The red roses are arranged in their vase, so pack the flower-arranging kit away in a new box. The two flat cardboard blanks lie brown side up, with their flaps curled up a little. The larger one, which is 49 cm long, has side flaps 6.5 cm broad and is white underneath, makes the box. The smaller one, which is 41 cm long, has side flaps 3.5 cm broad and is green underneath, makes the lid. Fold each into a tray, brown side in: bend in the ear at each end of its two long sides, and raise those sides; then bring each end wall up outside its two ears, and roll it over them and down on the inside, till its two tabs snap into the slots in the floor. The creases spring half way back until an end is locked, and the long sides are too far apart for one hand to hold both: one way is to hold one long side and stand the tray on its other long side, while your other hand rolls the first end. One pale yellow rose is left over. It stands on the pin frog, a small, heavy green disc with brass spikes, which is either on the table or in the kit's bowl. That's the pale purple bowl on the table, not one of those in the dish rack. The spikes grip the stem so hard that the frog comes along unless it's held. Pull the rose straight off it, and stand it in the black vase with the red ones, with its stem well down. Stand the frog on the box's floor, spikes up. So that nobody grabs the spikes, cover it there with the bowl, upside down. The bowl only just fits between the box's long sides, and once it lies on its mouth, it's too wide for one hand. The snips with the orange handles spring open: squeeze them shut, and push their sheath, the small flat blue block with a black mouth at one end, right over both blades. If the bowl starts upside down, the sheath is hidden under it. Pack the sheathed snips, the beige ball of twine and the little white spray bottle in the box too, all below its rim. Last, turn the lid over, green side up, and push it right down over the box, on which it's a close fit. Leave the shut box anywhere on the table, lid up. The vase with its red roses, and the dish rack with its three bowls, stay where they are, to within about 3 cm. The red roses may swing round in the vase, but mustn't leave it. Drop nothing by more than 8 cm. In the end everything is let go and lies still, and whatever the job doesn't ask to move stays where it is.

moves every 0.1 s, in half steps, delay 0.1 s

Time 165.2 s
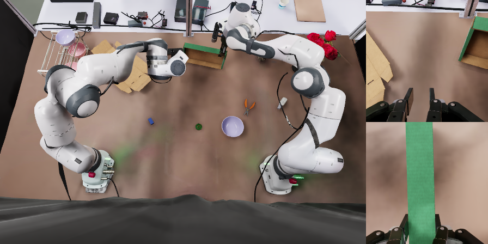C571 R558769460487599505526498596040e630682357 L476762431484582555599510514028e401654333

R576476492499536497490 L403472478467484493500
R579476494499540497490 L397480472465484489500
R571476492499536497490 L406486475471486491500
R575474494498536499490 L396492476471486486500
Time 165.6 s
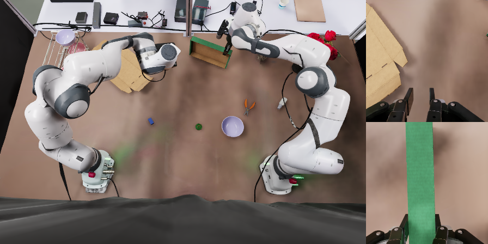C571 R567769463489599507544498590040e634681356 L467758426485591538598509518028e394649330

R579474494498540499490 L392498472471486482500
R572474494498536499490e513446468 L400500474474488481500
R575476494501538498490e511446467 L395500478479488477500
R578478496501540498490 L394500477479488472500
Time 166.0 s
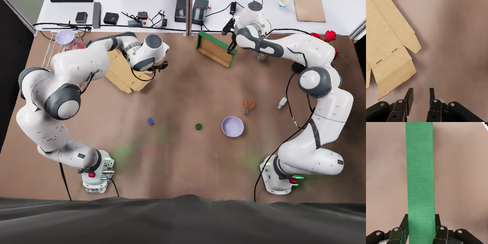C571 R575769465490599509560499580040e636679355 L455759421491597521598505521028e388646327

R570476493499538497490 L404500478482488474500
R573484493499540497490 L398500477484486471500
R576490495500542500490 L396500476486486467500
R570492493500536500490 L406498479489486471500
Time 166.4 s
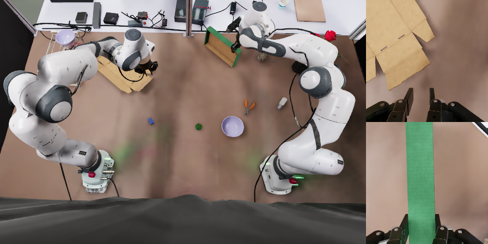C571 R583770467493599510574498567040e637677354 L445760416504600508597494525028e383642322

R554494489500524500490 L397498479493486468500
R538492485500514500490 L395498478494484467500
R531492481498508499490 L402498482499484469500
R530498480498506499490 L393498482501482469500
